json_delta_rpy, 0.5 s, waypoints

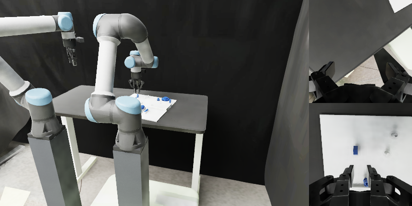R 599 -83 73, 1 0 -100, -17 -99 0, 23. L 330 253 326, 2 1 -100, -67 -74 -3, 85. Camera -807 -576 585, 90 22 -38, 24 -97 -1

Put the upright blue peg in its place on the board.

{"right": {"position": {"x": 28.0, "y": 4.8, "z": -9.7}, "rotation": {"roll": 0.0, "pitch": 0.2, "yaw": 1.3}}}
